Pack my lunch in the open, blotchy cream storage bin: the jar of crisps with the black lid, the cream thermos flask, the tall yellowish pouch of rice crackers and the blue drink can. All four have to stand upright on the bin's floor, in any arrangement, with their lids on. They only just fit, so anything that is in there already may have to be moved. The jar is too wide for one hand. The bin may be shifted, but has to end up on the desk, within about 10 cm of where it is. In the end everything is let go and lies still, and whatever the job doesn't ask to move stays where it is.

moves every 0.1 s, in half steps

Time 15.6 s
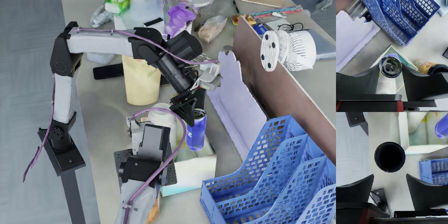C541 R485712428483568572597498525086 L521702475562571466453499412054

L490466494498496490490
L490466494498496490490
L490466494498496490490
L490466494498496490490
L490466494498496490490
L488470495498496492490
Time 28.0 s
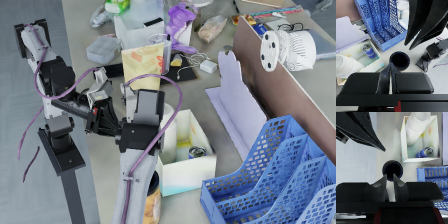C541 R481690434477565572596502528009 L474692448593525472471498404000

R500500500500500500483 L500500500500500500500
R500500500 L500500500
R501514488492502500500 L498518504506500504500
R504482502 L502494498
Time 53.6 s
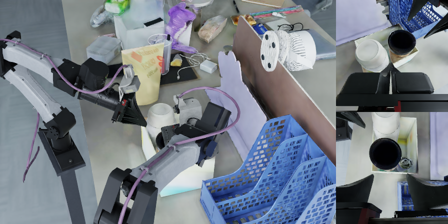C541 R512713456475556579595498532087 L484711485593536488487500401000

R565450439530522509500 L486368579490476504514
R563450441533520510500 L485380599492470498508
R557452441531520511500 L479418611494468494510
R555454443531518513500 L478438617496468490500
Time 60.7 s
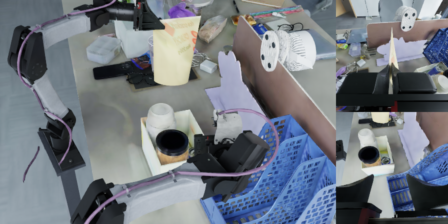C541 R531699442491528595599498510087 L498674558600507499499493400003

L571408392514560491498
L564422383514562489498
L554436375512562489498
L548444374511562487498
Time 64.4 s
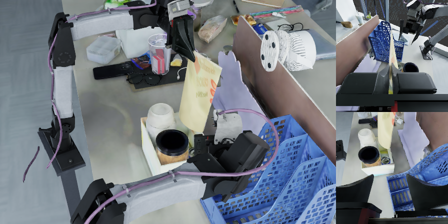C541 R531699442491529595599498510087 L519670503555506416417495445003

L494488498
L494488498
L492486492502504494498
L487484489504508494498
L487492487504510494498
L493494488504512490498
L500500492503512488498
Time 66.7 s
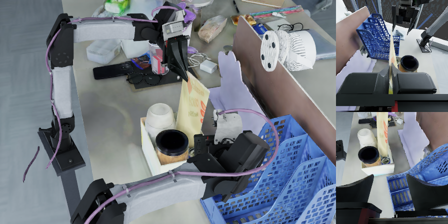C541 R531699442491529595599498510087 L515685499547507412412498453003

L507508516494498504498
L507504516494498504498
L503510514494498508498
L499512512494498510498
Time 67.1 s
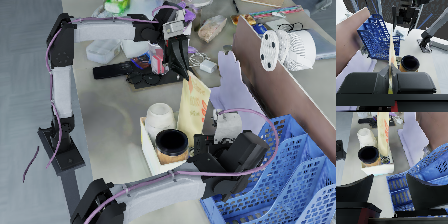C541 R531699442491529595599498510087 L515685500547506412412498453003

L501510514494498508498
L503508514
L503508514
L501510514496500506498
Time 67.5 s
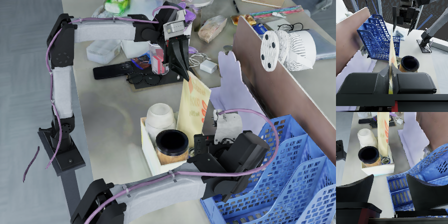C541 R531699442491529595599498510087 L515685500547506412412498453003

L501510514496500506498
L505506516
L507504516
L509502516
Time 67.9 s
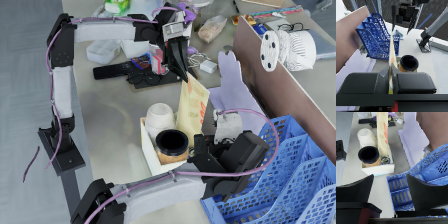C541 R531699442491529595599498510087 L515686499546506412412498453003

L507502516
L507502516
L507502516
L507502516
L509502516
L507502512
L502498508
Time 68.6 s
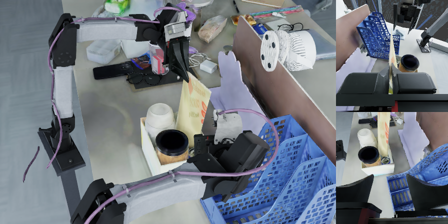C541 R531699442491529595599498510087 L515687501547506412412496453003

L500494504
L500494504
L502496504
L502496504
L496506500502500494498
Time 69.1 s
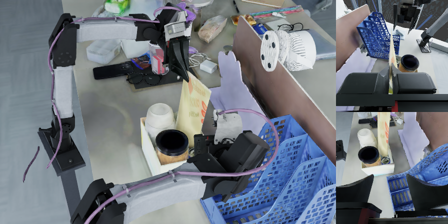C541 R531699442491529595599498510087 L515686501547506412412496453003

L490514498503502488498
L488542499504500492498
L486562499502500494498
L492574502502500496498
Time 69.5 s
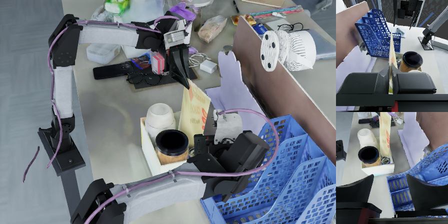C541 R531699442491529595599498510087 L516695501546505412411498454003

L494582504500500500498
L498574506502498502498
L502574508500496504498
L502568508500496504498
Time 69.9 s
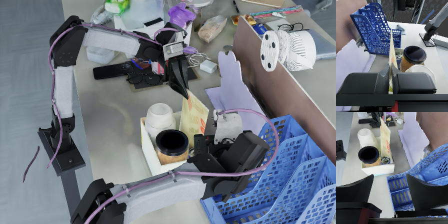C541 R531699442491529595599498510087 L515704501546505411411500454003

L500564506500494510498
L500548506500494508498
L502534506502494506498
L502528506502496504498
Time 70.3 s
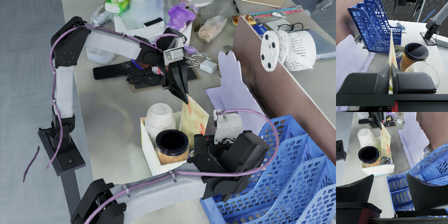C541 R531699442491529595599498510087 L515708501547506412412498453003

L500524506500496506498
L502522506
L502520506
L502520506
L502520506
L502520506
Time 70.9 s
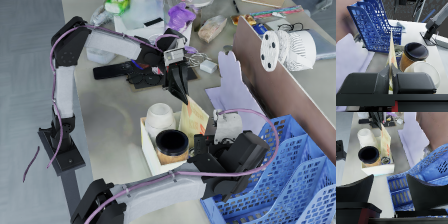C541 R531699442491529595599498510087 L515709501547507412412497453003

L500518506
L500516504
L500508502
L500508500
L500508502
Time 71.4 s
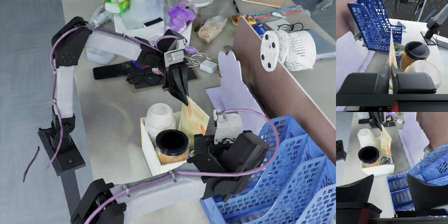C541 R531699442491529595599498510087 L515710502548507412412497452003

L500508502
L500508502
L500508500
L500508500
L500508500
L498508500
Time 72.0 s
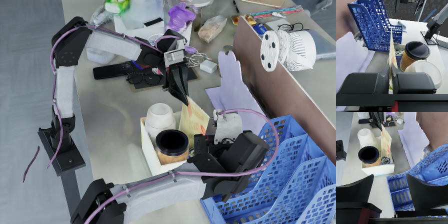C541 R531699442491529595599498510087 L515710502548507412412497452002

L498508500
L498508500
L498508500
L498508500
L498508500
L498504498500500500524
L498500496500502500524
L490468504502494496522
L483432517504488492506
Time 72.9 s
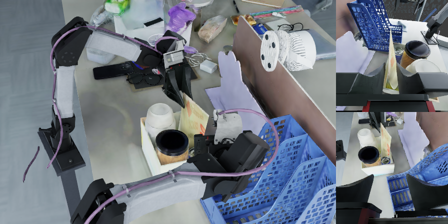C541 R531699442491528595599498510087 L515710502548507413413498451029

L469418526504478496513
L459412530504470500510
L445428529506462508521
L439446529507454514516
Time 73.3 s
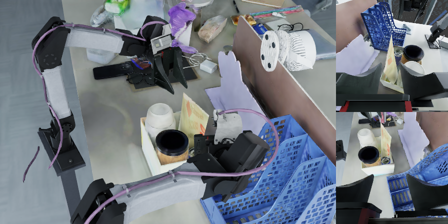C541 R531699442491528595599498510087 L507698507560508421421499439051

L435454531511450516524
L436456535513448513515
L450462534512454509516
L461470530512460507508
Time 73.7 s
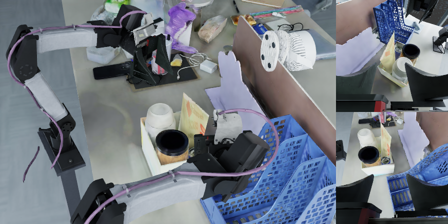C541 R531699442491529595599498510087 L496691511576517437436498423076

L479486521508472506500
L493494514504482504500
L498498510502490504500
L498498506500492502500
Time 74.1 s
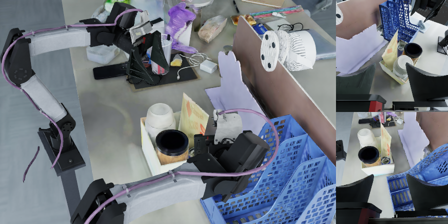C541 R531699442491528595599498510087 L495691513580519443442498418078

L498494506500494502500
L498494504
L498492504
L498492504
L498492502
L498492502
L498492502
L498492502
L498492502
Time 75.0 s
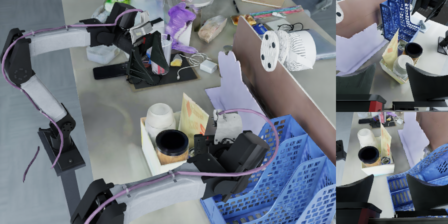C541 R531699442491528595599498510087 L495691513580520444443498418078

L498492502
L500490500
L500490500
L500490500
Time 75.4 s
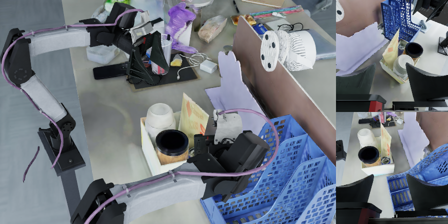C541 R531699442491528595599498510087 L495691513581520445444497417078

L498490498
L498488498
L498490498
L500490498
L500490498
L500490498
L500490498
L500490498
L500490498
L500490498
L500492500
L500492500
L500492500
L500492500
L500492500
L500492500
L500492500
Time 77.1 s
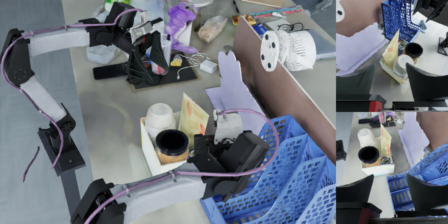C541 R531699442491528595599498510087 L494691513581520445444497417078

L500492500
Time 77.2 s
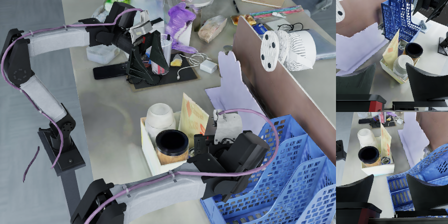C541 R531699442491528595599498510087 L494691513581520445444497417078

done
